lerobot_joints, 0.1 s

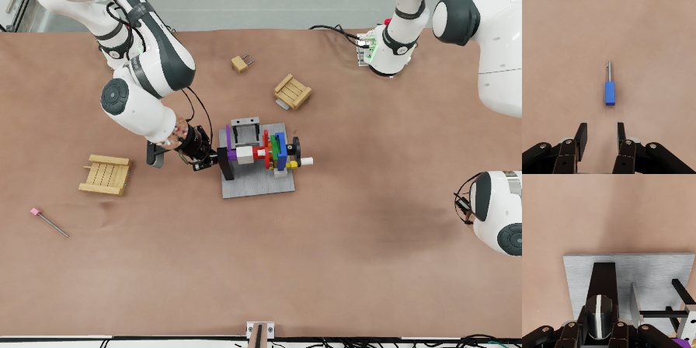R joints 28 17 5 -117 27 141 97, 494 -131 171, -4 34 -94, -99 -11 0, 27. L joints -8 51 15 -76 14 107 -130, 645 667 65, -33 40 -85, 79 61 -2, 37. Camera 827 30 932, -34 -2 -94, 0 100 -2
{"right_j1.pos": 28.5, "right_j2.pos": 16.9, "right_j3.pos": 5.0, "right_j4.pos": -117.3, "right_j5.pos": 27.3, "right_j6.pos": 140.8, "right_j7.pos": 97.2, "right_grip.pos": 30, "left_j1.pos": -8.4, "left_j2.pos": 51.3, "left_j3.pos": 14.9, "left_j4.pos": -75.8, "left_j5.pos": 13.8, "left_j6.pos": 106.9, "left_j7.pos": -130.1, "left_grip.pos": 41}

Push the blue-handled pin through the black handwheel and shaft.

{"right_j1.pos": 28.5, "right_j2.pos": 16.9, "right_j3.pos": 5.0, "right_j4.pos": -117.3, "right_j5.pos": 27.3, "right_j6.pos": 140.8, "right_j7.pos": 97.2, "right_grip.pos": 0, "left_j1.pos": -9.0, "left_j2.pos": 52.2, "left_j3.pos": 16.4, "left_j4.pos": -76.7, "left_j5.pos": 15.8, "left_j6.pos": 108.0, "left_j7.pos": -130.8, "left_grip.pos": 41}
